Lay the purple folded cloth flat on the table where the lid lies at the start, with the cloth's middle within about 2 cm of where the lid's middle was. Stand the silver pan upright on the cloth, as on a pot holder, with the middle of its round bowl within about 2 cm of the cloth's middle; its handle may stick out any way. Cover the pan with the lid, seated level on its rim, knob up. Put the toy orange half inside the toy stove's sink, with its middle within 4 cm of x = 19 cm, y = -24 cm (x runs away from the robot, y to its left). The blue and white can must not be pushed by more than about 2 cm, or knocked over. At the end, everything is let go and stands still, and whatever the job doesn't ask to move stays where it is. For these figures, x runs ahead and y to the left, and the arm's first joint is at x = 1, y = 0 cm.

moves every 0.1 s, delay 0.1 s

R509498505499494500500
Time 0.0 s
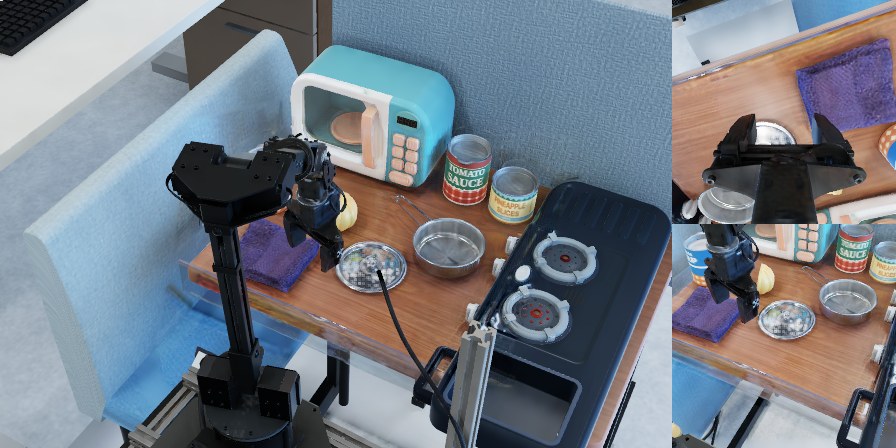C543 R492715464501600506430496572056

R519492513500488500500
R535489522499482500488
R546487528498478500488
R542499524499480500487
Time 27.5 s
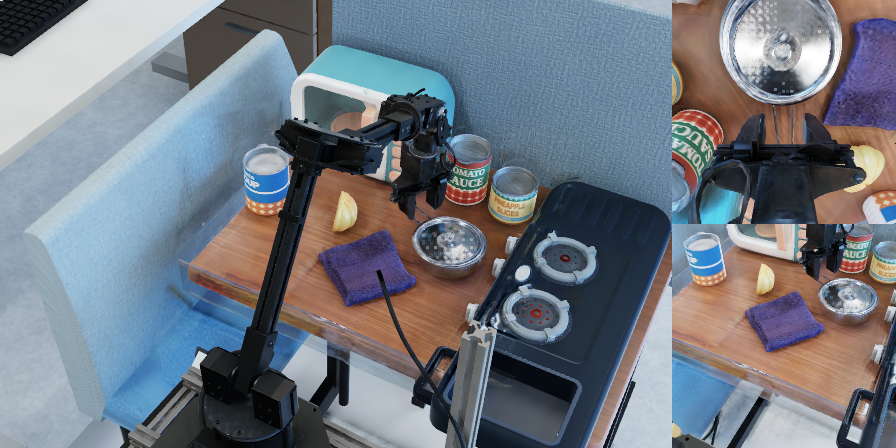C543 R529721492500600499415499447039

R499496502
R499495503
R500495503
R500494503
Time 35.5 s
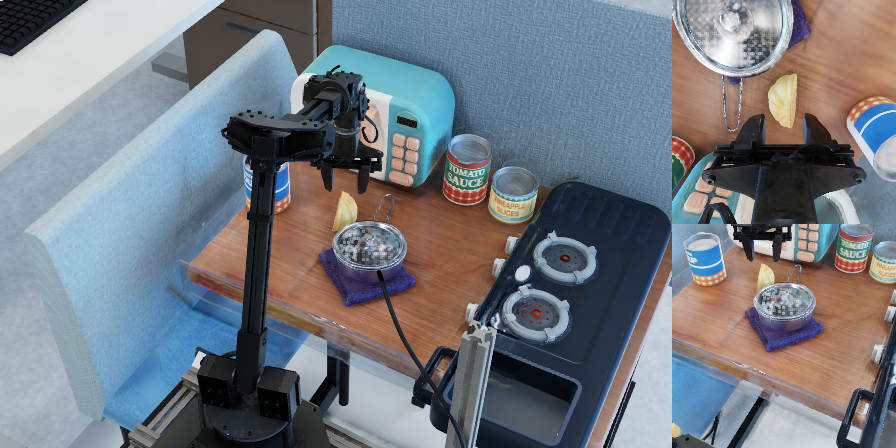C543 R503715496500600501401499510039

R502501499
R502501499
R503500499
R503501499
R502500499
R502500499
R503501499
R503501499
R502500499
R502500499
R503501499
R503510499499500500506
R502519499499500500506
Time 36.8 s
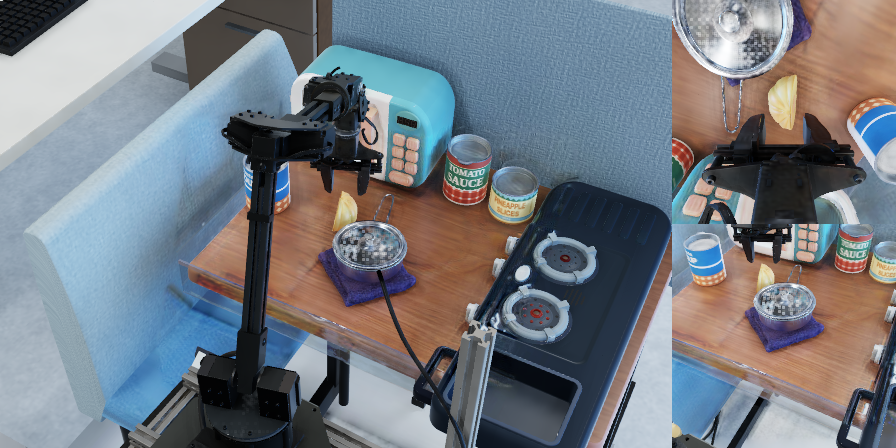C543 R503716497500600502401500510041

R502525498498500500505
R502526498497500501500
R502520499
R502514499
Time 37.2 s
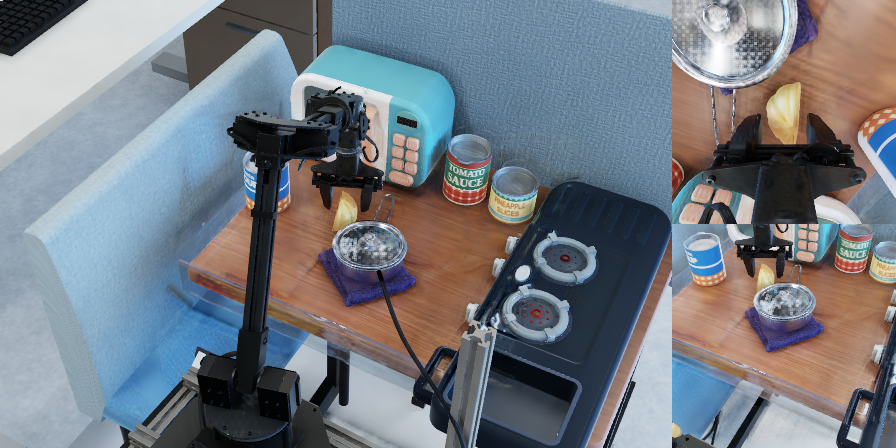C543 R503725496499600499401499511045

R501507498499499500462
R501503499500499500462
R501502499500500500476
R501501499499500500482
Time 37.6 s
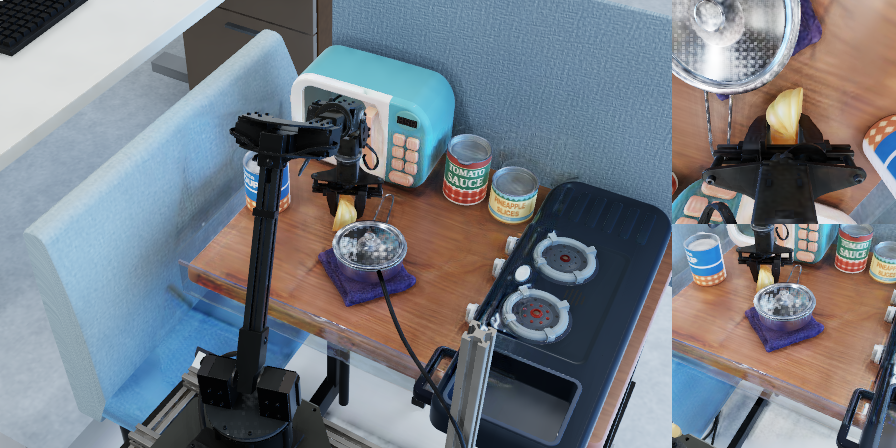C543 R503726496499600499401499510027

R501501499499500500482
R501501499500500500482
hold
hold
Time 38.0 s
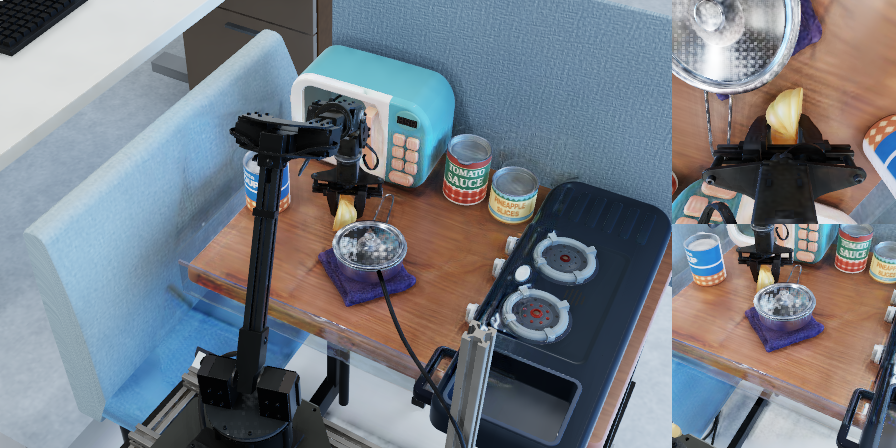C543 R503726496499600499401499510026

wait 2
R502491500
R502481500
R505460499
R508445498500500500490
R521450478501500500490
R534469455500501500490
